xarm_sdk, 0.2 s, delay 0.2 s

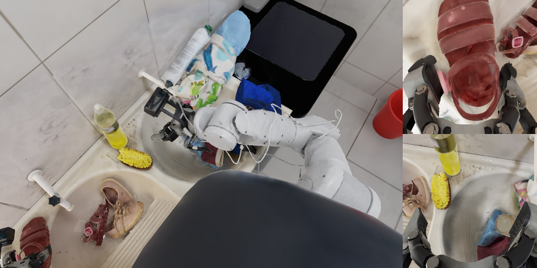R 453 -238 199, 80 13 -59, 17 -99 1, 120. L 549 271 50, 40 -29 -87, -61 -79 -1, 79. Camera 152 -14 892, 24 -34 -91, -81 -58 0
right.set_servo_cartesian([453.3, -237.8, 199.4, 179.1, -53.7, 10.4])
right.set_gripper_position(850)
left.set_servo_cartesian([548.9, 270.6, 49.8, -179.2, -29.8, -38.1])
left.set_gripper_position(561)

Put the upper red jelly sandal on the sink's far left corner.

left.set_servo_cartesian([549.5, 269.0, 41.1, -179.1, -30.1, -38.1])
left.set_gripper_position(269)
